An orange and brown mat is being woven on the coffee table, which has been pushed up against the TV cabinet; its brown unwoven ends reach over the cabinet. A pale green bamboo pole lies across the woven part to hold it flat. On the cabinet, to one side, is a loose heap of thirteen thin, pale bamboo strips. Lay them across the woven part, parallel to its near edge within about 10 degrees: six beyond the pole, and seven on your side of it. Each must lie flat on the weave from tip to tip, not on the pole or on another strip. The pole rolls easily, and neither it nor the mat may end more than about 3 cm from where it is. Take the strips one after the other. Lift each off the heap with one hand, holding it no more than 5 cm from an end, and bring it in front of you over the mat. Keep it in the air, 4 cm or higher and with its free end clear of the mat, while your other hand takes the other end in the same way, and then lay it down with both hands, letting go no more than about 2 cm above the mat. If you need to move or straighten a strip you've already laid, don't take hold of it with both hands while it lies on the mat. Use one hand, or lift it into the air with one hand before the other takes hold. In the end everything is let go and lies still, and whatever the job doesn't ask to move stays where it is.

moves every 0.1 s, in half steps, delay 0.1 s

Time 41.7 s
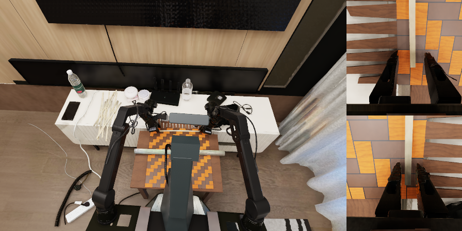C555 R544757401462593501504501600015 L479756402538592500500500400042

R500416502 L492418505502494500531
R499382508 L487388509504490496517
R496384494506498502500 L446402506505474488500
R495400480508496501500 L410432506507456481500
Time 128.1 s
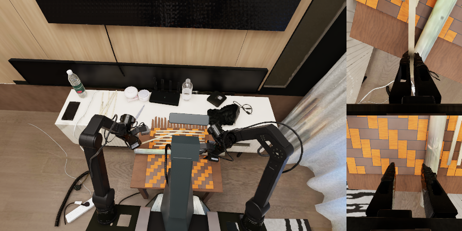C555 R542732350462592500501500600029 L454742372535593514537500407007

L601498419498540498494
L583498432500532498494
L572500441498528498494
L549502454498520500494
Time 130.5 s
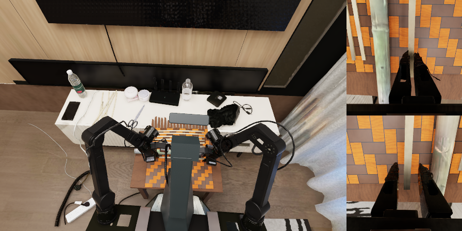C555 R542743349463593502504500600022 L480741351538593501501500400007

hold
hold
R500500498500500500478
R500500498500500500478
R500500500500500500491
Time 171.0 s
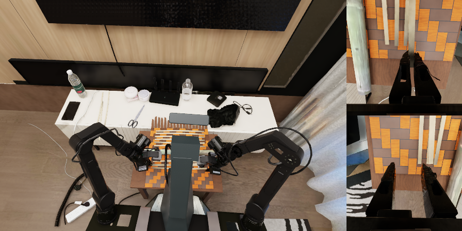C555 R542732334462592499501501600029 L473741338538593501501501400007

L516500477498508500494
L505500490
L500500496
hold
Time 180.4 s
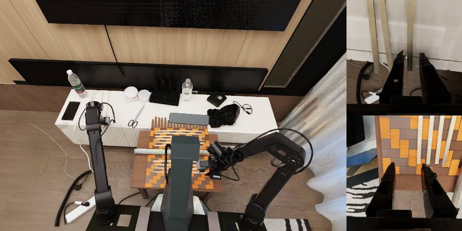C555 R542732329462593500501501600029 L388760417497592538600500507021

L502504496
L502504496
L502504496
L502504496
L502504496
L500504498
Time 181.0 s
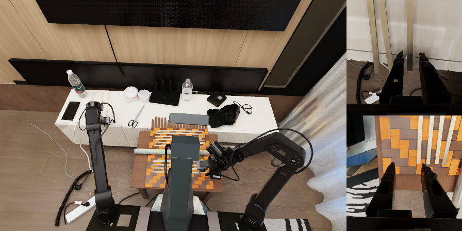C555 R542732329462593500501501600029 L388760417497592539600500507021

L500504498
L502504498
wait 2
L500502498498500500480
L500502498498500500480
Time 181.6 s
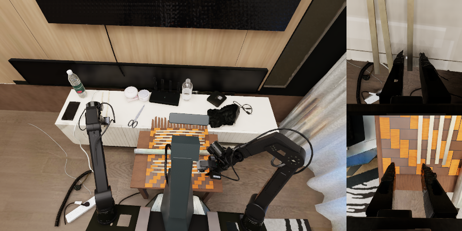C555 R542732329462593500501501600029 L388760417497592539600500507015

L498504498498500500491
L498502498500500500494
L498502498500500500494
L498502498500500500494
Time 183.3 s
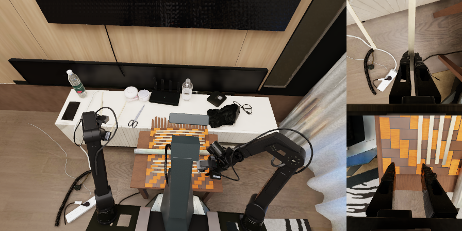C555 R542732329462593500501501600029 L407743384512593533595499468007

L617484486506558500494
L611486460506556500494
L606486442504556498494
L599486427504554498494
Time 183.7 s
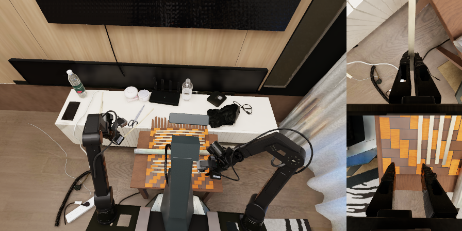C555 R542732329462593500501501600029 L428743378524593527575499434007

L595486423506552498494
L594486413506552498494
L596486411506550498494
L596488407504550496494
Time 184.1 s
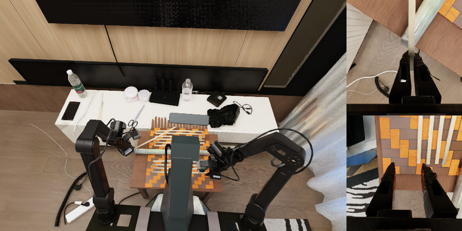C555 R542732329462593500501501600029 L446743362532593516548499412007

L598488405504550496494
L594488407504548496494
L594488409504544494494
L581488422504536494494
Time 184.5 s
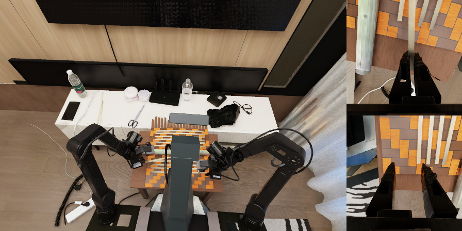C555 R542732329462593500501501600029 L462743345534594506521499402007

L569492433504532494494
L551492452502524494494
L540492465502516494494
L523492486502506496494
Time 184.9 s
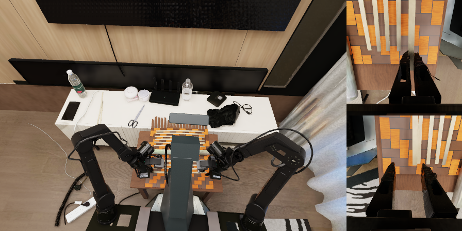C555 R542732329462593500501501600029 L475742330536593499498499400007

L514492499
L507492508
L507492508
L507494508
L507492508
L504494506
L504494506
L504496504
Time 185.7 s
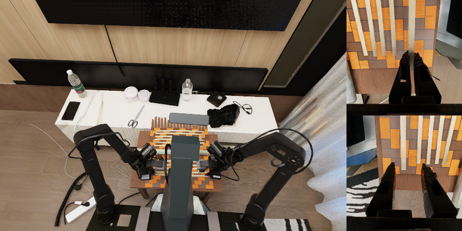C555 R542732329462593500501501600029 L476742328536593498496499400007

L502498504
hold
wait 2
R498516498502498502492
R498534498502496502492
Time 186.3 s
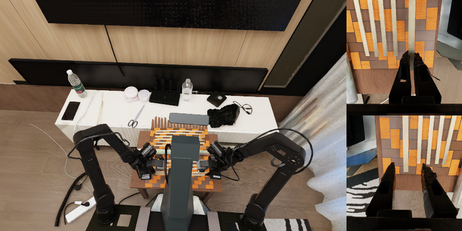C555 R542732329462593500501501600029 L477742329537593498496500400007

R502556494498496502500
R503568492496496500500
R507560491
R507546491496498494500
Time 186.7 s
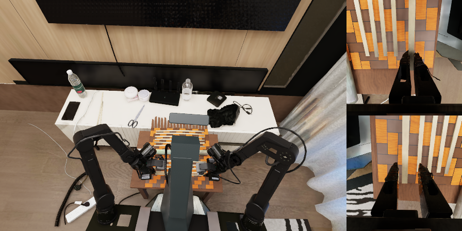C555 R541740329458591500498499600022 L477741329537593498496500400007

R506526496
R504512498
R502504498
R502502498
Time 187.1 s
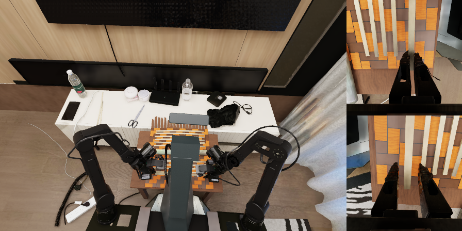C555 R541744328460592499497500600022 L477741329537593498496500400007

R502502498
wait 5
R500500500500500500478
R500500500500500500478
R500500500500500500491
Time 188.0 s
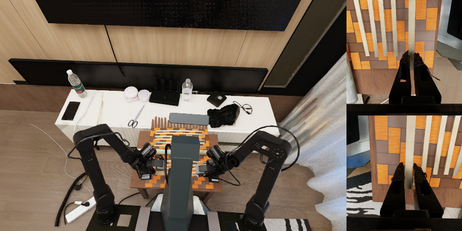C555 R541745328460592498497500600009 L477741329537593498496500400007

R500500500500500500494
R500500500500500500494
R500500500500500500494
R500510504 L500512504500500498494
R501520508 L503522508
R501536510500500498494 L503544512502500498494
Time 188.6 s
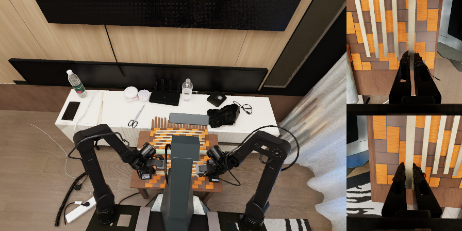C555 R542746328461592499497500600007 L477742329538592499496500400007

R501548510 L503558510500500498494
R500548504 L502558506
R500542500 L500550500
R500530500 L500536498
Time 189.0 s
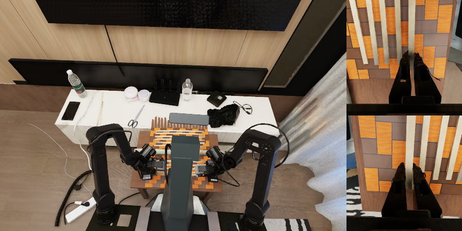C555 R542753330462592499497500600007 L477752331540592499496501400007

R498522500 L500526498
R498512500 L500514498
R498504498 L500506500
hold
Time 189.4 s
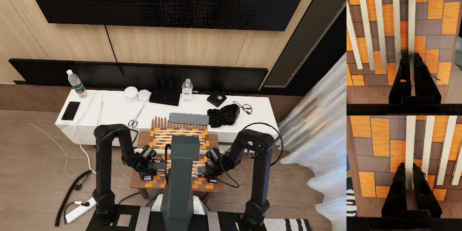C555 R542757330462593499497500600007 L478755331539592499496501400007

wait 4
R498496500500500498514 L500496500500500498540
R498494500500500498508 L500490500500500498540
R498474502 L498474500500500500540
R496456506 L496460500500500502540
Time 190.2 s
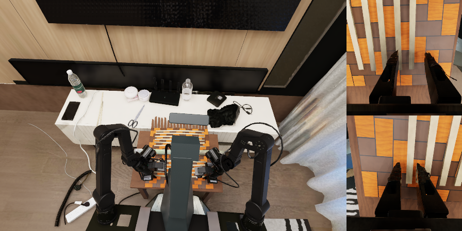C555 R542756329463593497497502600015 L477755331540592499496500400042

R495416510 L487426513502498500531
R493386513506502504500 L475400520502496498517
R490386499509504507500 L447412546505476488500
R489400483509506507500 L424440565505458482500
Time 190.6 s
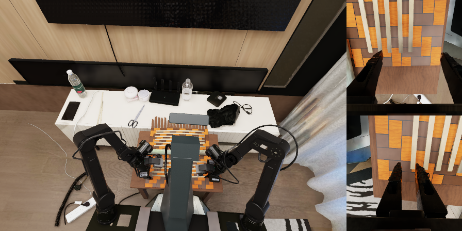C555 R543743328465593496498504600014 L474741333541591499498499400079

R494436470506504506500 L401470573503446488500
R492460474506502506500 L399480569503446490500
R495480486 L399484569505446488500
R499492492 L397488569505444488500
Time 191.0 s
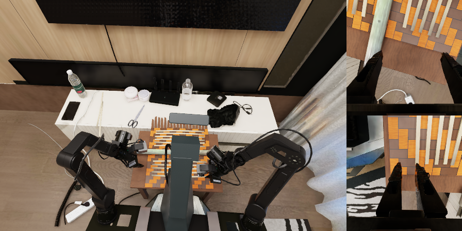C555 R542733324462593500502501600014 L458734347551584516529500404079

L397490571507442491500
L399490571509444491500
R500498504 L401492571509446489500
R500498504 L401494569509446489500
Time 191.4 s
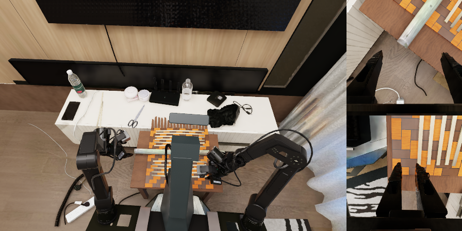C555 R542732323462592499501501600014 L442731359550579536558500418079

L403494569511446491500
L403494569514446493500
L404494567516448493500
L408496563516450493500
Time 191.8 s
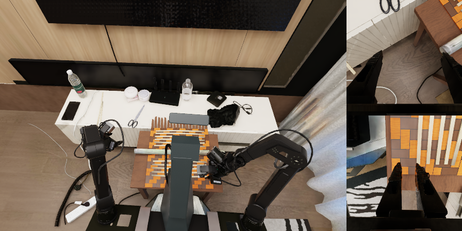C555 R542732323462593500501500600014 L421728376536569563586501450079

L408498561514450495500
L408500563514450495500
L412498562516452497500
L414496562516454501500
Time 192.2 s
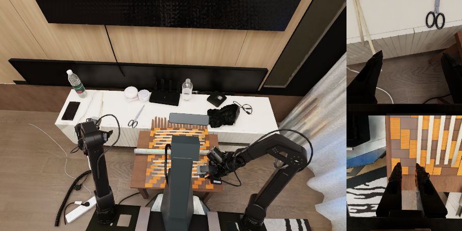C555 R542732323462593500501500600014 L403727389514560579599500483079

L429498551514462501500
L443498544512470499500
L458500531508476499500
L472500526506482500500
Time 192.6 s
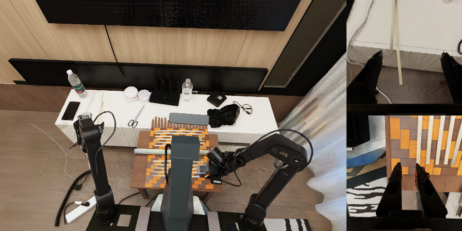C555 R542732323462592500501500600014 L389726398491553585600501510079

L489500515502492500500
L498502506
hold
hold
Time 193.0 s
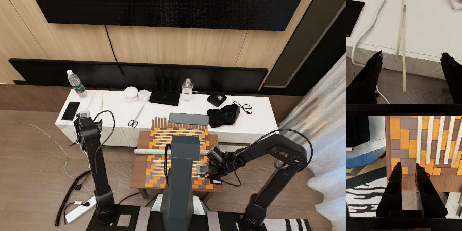C555 R542732323462592500501500600014 L386725401487550585599501515079

hold
hold
hold
hold
hold
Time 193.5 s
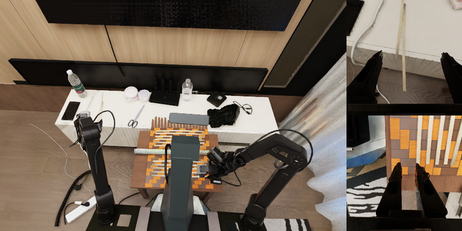C555 R542732323462592500501500600014 L386726401487551585599501515079

R500500500500500500515 L500508498492500499460
R502500500500500500515 L498518494486500497460
R502500500500500500509 L497530488472500494460
L497540484461498493474
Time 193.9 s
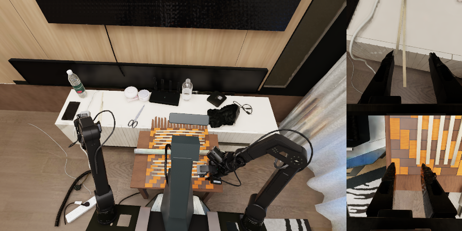C555 R542732323462592500501500600028 L386729399487558580599500516041

L495552480453496491486
L495560480447498492500
L497564482449498492500
L495568482453498489500
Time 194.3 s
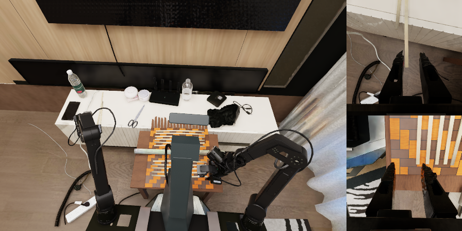C555 R542732323462592501501500600029 L385740395490582556598501517022

L497572488465498492500
L495576492478498496500
L502570496490500497500
L502562496
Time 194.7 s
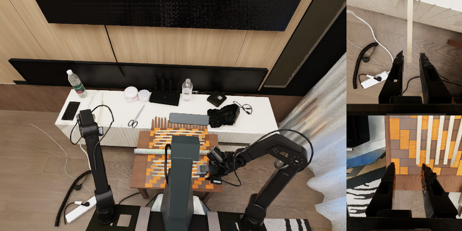C555 R542732323462592501501500600029 L385754393493592538598500518022

L500542498
L502532494
L500518496
L502508498
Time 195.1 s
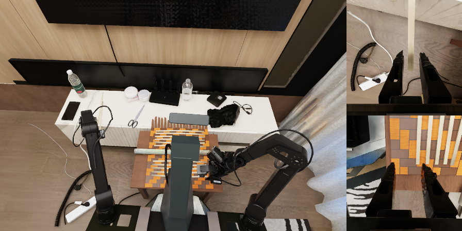C555 R542732323462592501501500600029 L384760393493592537598500518022

L502504496
L502502496
L500502496
hold
